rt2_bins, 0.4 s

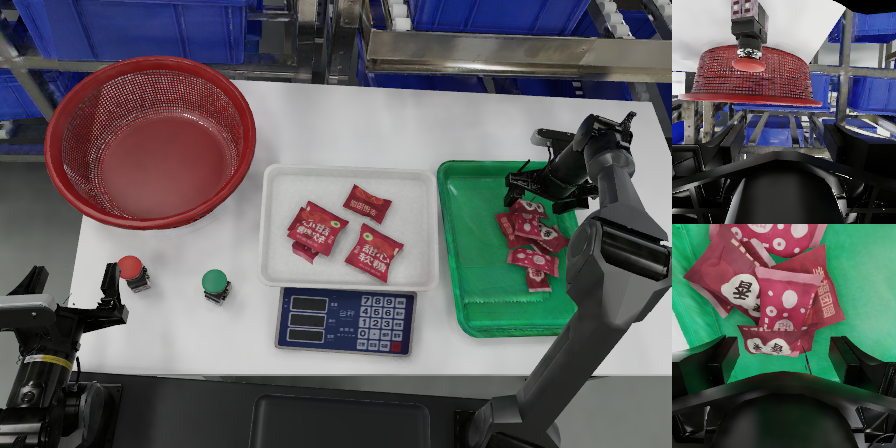R 422 -420 51, 0 1 -100, 4 100 1, 81. L 174 320 149, 95 12 -30, -14 99 -5, 86. Camera -26 4 857, 41 -6 -91, 7 -99 10

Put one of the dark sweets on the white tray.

0 129 127 112 129 131 129 11 128 128 128 128 128 128 0
